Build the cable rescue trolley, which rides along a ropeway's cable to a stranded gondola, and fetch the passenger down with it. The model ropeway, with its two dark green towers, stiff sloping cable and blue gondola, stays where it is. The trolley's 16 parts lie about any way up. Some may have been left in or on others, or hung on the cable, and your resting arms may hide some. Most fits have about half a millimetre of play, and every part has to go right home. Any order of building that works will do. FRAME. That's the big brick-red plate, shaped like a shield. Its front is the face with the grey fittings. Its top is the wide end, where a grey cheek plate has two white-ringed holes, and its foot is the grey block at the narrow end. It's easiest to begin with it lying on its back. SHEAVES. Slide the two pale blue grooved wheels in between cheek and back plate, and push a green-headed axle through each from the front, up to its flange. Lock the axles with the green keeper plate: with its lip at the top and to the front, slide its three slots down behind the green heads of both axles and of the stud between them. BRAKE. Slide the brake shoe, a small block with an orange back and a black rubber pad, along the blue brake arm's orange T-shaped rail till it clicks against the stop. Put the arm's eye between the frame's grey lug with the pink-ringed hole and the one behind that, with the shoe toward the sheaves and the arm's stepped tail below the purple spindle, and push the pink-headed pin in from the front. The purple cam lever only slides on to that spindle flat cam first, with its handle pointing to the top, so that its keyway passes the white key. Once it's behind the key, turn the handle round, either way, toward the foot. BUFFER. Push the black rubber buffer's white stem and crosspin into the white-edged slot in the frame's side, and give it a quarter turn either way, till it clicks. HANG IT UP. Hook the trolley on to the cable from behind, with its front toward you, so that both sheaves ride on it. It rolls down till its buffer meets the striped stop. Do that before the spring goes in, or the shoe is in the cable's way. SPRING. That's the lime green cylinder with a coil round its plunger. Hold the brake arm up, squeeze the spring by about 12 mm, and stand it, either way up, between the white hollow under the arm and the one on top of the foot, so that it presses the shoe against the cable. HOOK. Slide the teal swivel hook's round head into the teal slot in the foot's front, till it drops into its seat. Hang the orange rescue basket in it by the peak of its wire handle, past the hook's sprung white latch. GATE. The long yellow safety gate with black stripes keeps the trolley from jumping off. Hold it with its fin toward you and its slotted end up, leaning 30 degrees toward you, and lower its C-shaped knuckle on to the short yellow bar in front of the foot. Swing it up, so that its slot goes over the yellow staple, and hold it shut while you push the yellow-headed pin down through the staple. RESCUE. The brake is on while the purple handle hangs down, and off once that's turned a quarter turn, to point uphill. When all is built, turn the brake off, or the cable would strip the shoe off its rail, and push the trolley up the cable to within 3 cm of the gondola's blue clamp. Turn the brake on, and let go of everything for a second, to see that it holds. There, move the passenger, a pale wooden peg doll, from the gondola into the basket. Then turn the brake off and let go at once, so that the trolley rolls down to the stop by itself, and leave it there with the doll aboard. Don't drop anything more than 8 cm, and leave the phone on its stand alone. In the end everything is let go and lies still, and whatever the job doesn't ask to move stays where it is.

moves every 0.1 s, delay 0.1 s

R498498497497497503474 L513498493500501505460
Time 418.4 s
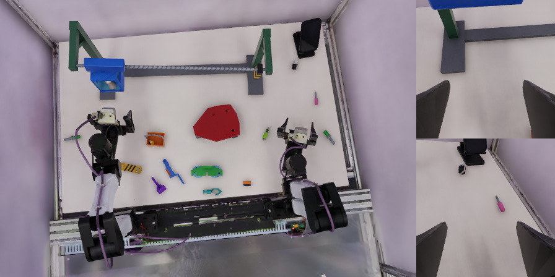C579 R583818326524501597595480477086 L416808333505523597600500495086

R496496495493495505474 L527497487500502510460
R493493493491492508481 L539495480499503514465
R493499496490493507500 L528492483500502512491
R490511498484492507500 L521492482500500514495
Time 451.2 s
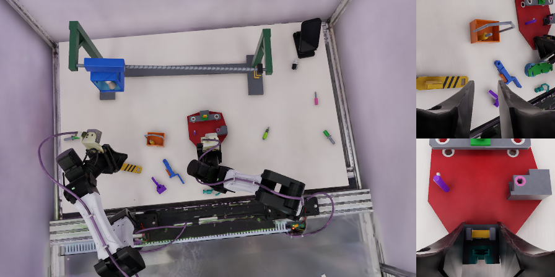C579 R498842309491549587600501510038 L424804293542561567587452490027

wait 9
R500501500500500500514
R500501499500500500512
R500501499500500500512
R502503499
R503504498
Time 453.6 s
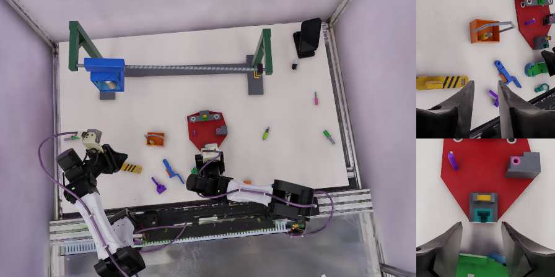C579 R499835298490551586599499512049 L424804293542561567587452490027

R499489502501502502500
R497488502501502503500
R496488502502502503500
R498490502501501503500
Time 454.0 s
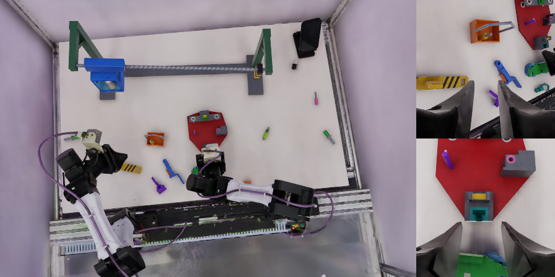C579 R499834298492551586599498511049 L424804293542561567587452490027

R499494501
R500497500
hold
R501502500
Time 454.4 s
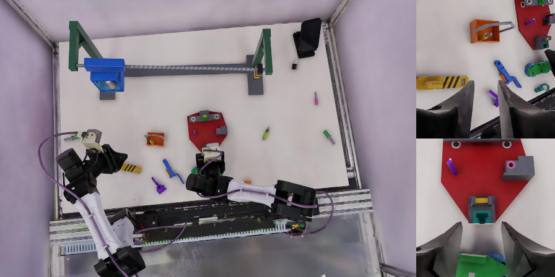C579 R499832298491549586600501510049 L424804293542561567587452490027

R501502500
R501502500
R501502500
R501502500
R501502500
R501502500
R500502500
R500502499
R500502499
R500502499
R501502500
R500502500
R500502499
R499501498496494495483
R499501497493489491483
R498500495489484487487
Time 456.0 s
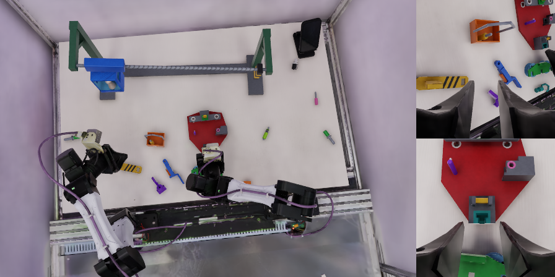C579 R499832298490550586599499512039 L424804293542561567587452490027

R496497494487481485500
R495495492485479484500
R491493491485478484500
R491493490485477484500
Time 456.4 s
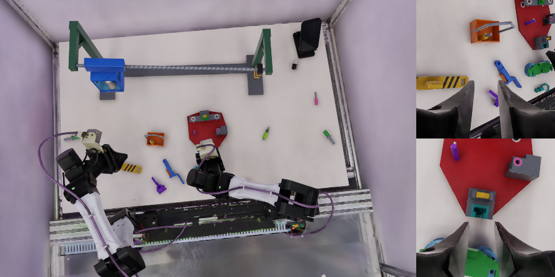C579 R499833297485562577595487529032 L424804293542561567587452490027

R493493489484477484500
R494494489484477483500
R495495489484477483500
R496498488484477482500
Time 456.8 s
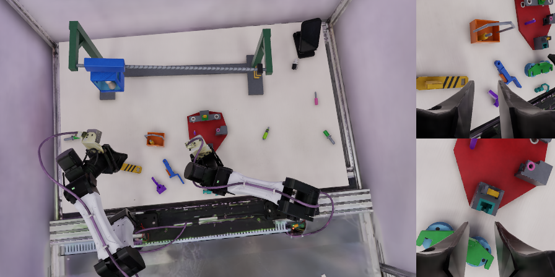C579 R497830296481572567587480546032 L424804293542561567587452490027

R498502487483477481500
R499505487483477480500
R500504487482477480500
R500503487482477481500
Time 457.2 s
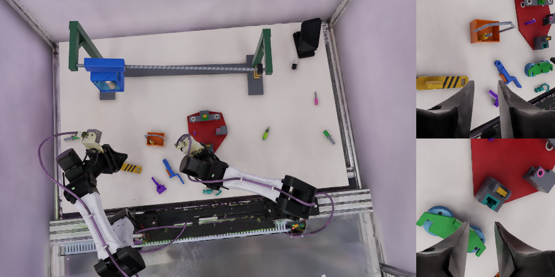C579 R495829294482584551571474566032 L424804293542561567587452490027

R500502486482477481500
R502502486482477481500
R502501485482477481500
R503501486482477481500
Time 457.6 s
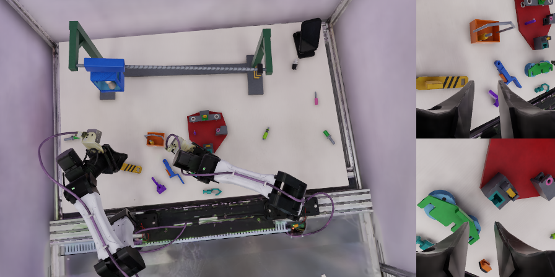C579 R494828292487591539554474580032 L424804293542561567587452490027

R504500486482478481500
R505500485482478481500
R506500485481478481500
R507500484481478481500
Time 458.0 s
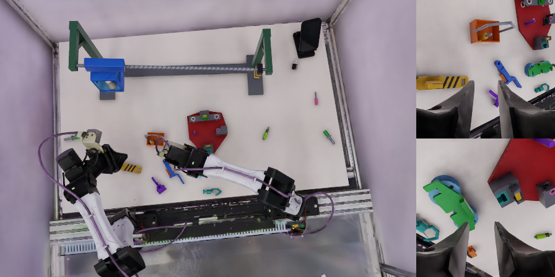C579 R492827290497597523531479593032 L424804293542561567587452490027

R507499483481478480500
R508498483481478480500
R509497482481478479500
R511498484484484484500
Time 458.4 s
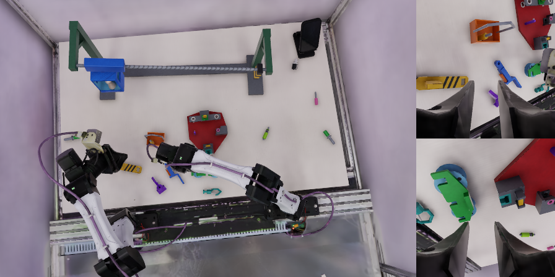C579 R491827290506599513513486598032 L424804293542561567587452490027

R512498484487489488500
R512498485490494492500
R508497487493496495500
R504498489494497497500
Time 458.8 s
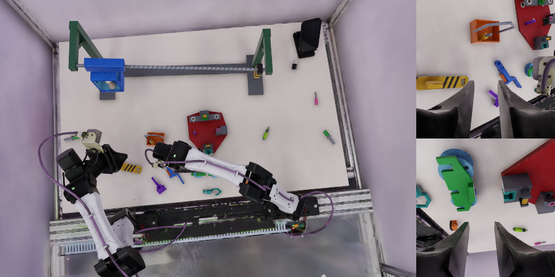C579 R493827288515599507502493600032 L424804293542561567587452490027

R502499490495498497500
R501499491495499498500
R500500493497499498500
R501502496
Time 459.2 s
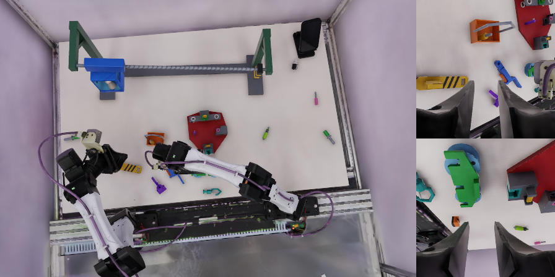C579 R493826286517599503500497600032 L424804293542561567587452490027

R501502498
hold
hold
hold
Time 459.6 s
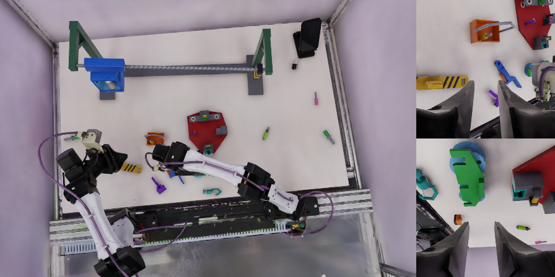C579 R494826285518598502500498600032 L424804293542561567587452490027

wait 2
R501513502500500500492
R503523502499500500492
R504531502498500499494
R505531502
R502526503
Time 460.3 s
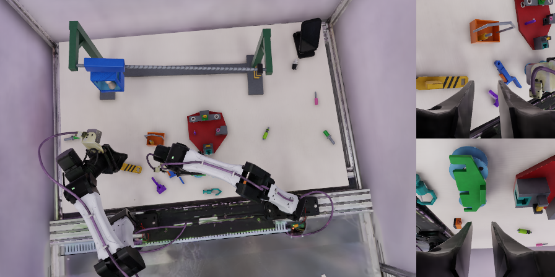C579 R495831285520598501499499600024 L424804293542561567587452490027

R501524503
R501521503
R501519503
R502518503
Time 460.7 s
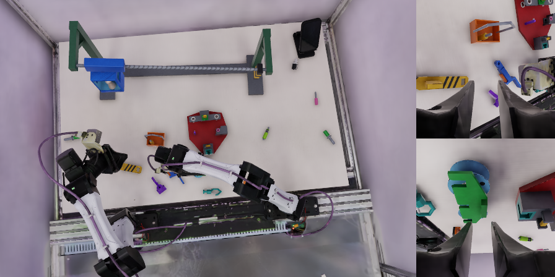C579 R495836285519598501499499600024 L424804293542561567587452490027

R503516503
R504516502
R505516502
R505515502
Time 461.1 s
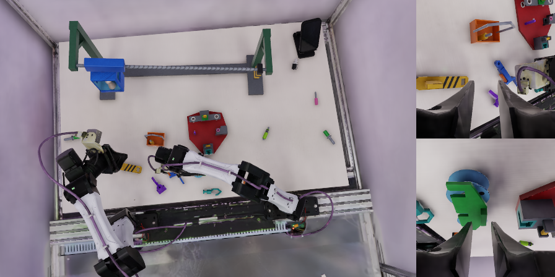C579 R495839285519598501499499600024 L424804293542561567587452490027

R505512503
R504509503
R505508502
R505507502
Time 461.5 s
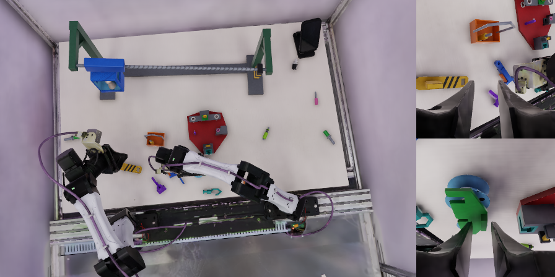C579 R495840285518598501498499600024 L424804293542561567587452490027

R505507502
R504506502
R503504502
R501502501
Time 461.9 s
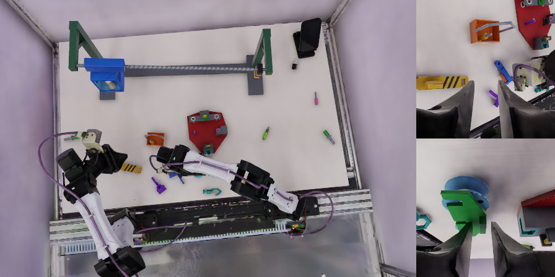C579 R496842285519598501499499600024 L424804293542561567587452490027

hold
hold
R500500500
R500499499
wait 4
R500499499500500500476
R500499499500500500476
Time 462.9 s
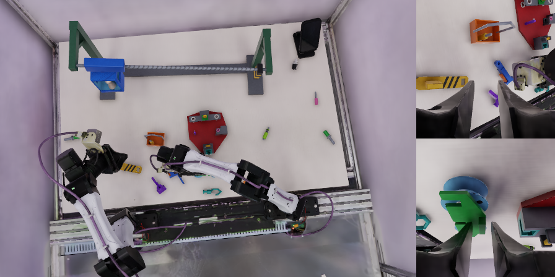C579 R496842285519598500499500600020 L424804293542561567587452490027

R500499500500500500486
R500499501501500500494
R500499501501500500494
R500499500501500500494
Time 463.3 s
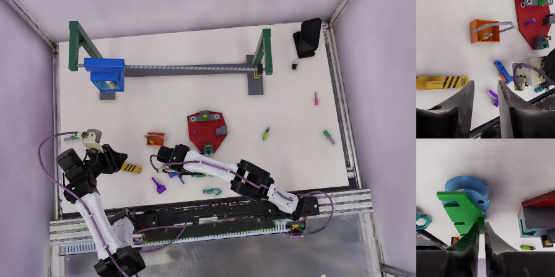C579 R496842285519598500499500600007 L424804293542561567587452490027

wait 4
R503478501
R505457502
R519456503
R531457506
R539465507
R544475508
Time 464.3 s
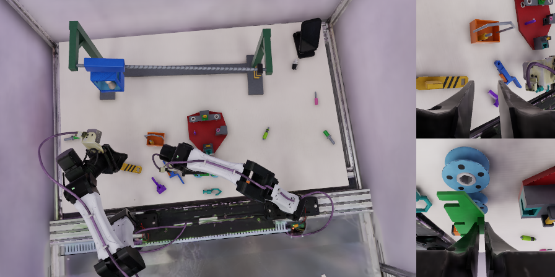C579 R501835285520598499500501600007 L424804293542561567587452490027

R542485509
R543492509502498502494
R529492510503498503494
R526491512504498504494
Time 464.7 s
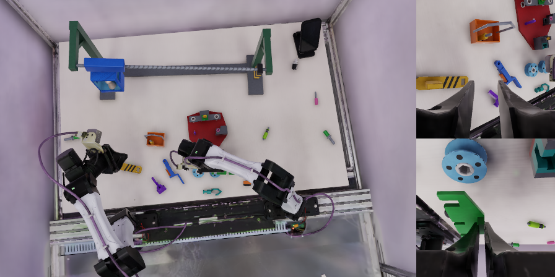C579 R517833286522597497502503600007 L424804293542561567587452490027

R527492513504497505494
R538494512503498504494
R530492511503498503494
R528491513504497504494
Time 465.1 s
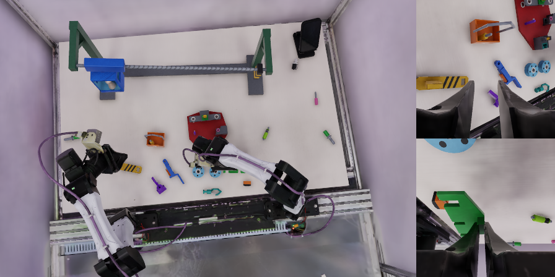C579 R530832288521598497504502600007 L424804293542561567587452490027

R529494512504496503494
R539496511503497502494
R531494511503497502494
R530493513504497503494
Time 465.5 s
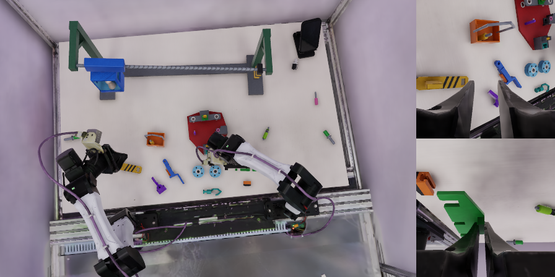C579 R539833290520598497504502600007 L424804293542561567587452490027

R531494512504496502494
R539496511503496502494
R531495511503497501494
R530498512503496501494
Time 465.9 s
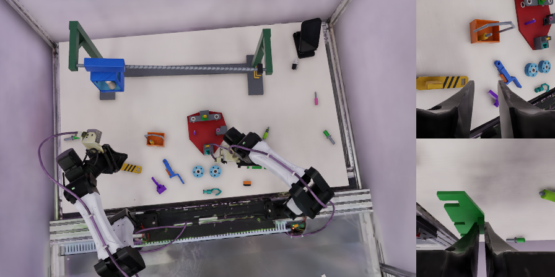C579 R550833292518598498505501600007 L424804293542561567587452490027

R529502512503495501494
R525503509502496501494
R516508509503496501494
R503513509504495501494
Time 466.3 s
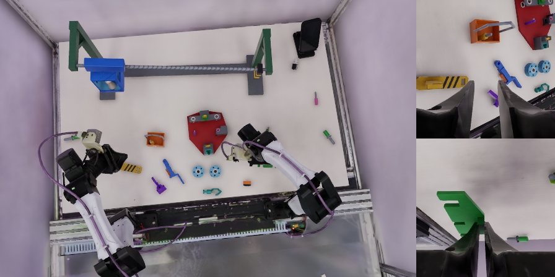C579 R560835293518598498505501600007 L424804293542561567587452490027

R498513507503496501494
R498512507503497500494
R497511508503498500494
R498509506
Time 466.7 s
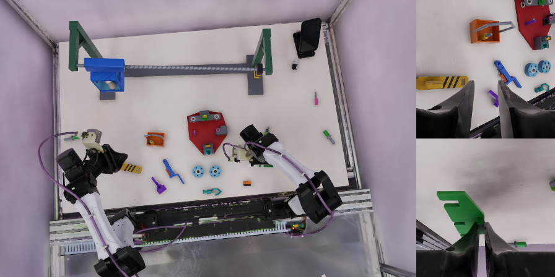C579 R560839294517599500503500600007 L424804293542561567587452490027

R498509505
R498507505
R498508504
R499508503
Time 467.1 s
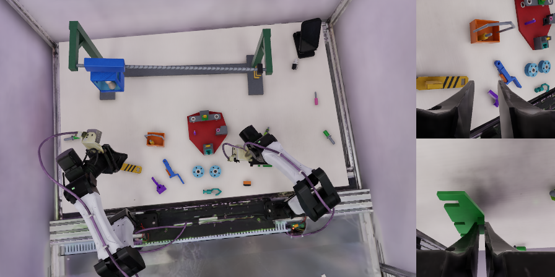C579 R560842294517599501503499600007 L424804293542561567587452490027

R499508504
R499508504
R499506504
R499504504
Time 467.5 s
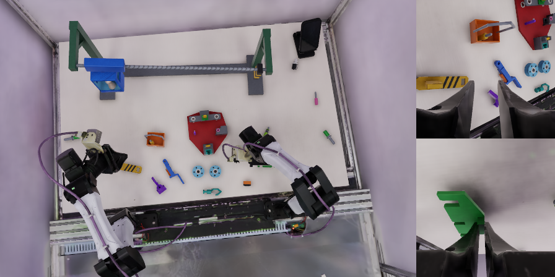C579 R560845294517599500503499600007 L424804293542561567587452490027

R499501504
R499500503
R500499503
R500499502
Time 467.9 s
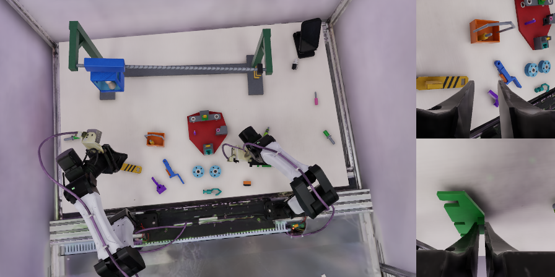C579 R560845295516599501503498600007 L424804293542561567587452490027

R500499502
R499499502
R499499501
R498499501
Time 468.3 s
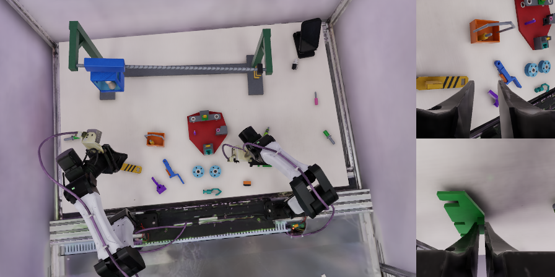C579 R560846295518598501502498600007 L424804293542561567587452490027

R498499501
R499499501
R499499501
R499499501
R499499501
R499499501
R499499501
R499499501
R499499501
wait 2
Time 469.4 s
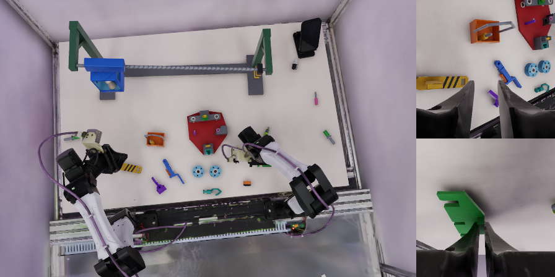C579 R560845295518598502502498600007 L424804293542561567587452490027

R500502500
R500506500
R500506500
R500506500
R500504500
R500503500
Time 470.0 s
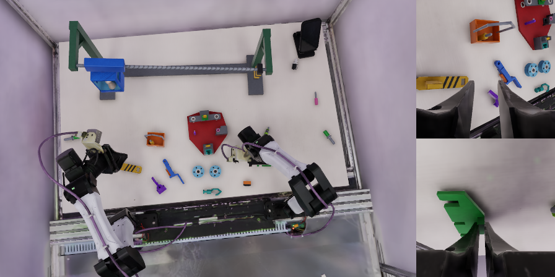C579 R560846295518598502502498600007 L424804293542561567587452490027

R501503499
R501503499
R501503499
R501503498
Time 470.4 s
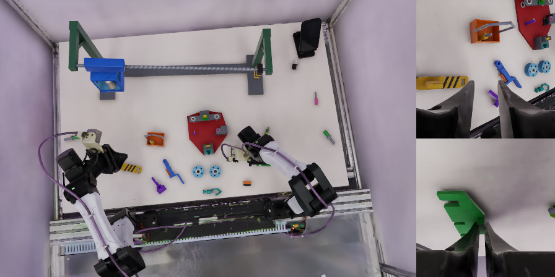C579 R559846296517598502502498600007 L424804293542561567587452490027

R502503498
R502503498
R501502498
R500502498
R500502499
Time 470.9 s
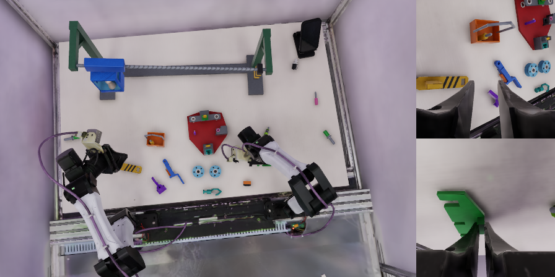C579 R560846296518598502502497600007 L424804293542561567587452490027

R500501499
R500501499
R500501498
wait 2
R499501499499500501514
R499501499499500501512
R499501499499500501510
R499501497
